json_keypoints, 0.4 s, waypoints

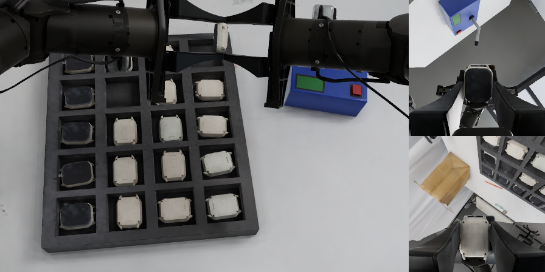R 356 -58 228, 32 87 -38, -80 4 -59, 37. L 348 -35 240, 18 -94 -30, 82 -3 58, 37. Camera -10 0 724, 41 -5 -91, -1 -100 5
{"right": {"points": [317.7, -162.4, 273.0, 379.5, -59.5, 244.8, 333.4, -57.1, 210.9]}, "left": {"points": [326.8, 77.5, 276.8, 371.6, -35.7, 256.7, 325.0, -33.9, 223.7]}}

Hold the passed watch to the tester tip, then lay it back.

{"right": {"points": [317.8, -163.4, 273.6, 375.2, -59.8, 242.8, 336.2, -58.0, 214.1]}, "left": {"points": [326.9, 79.5, 276.3, 375.7, -34.3, 260.3, 319.4, -31.9, 220.4]}}
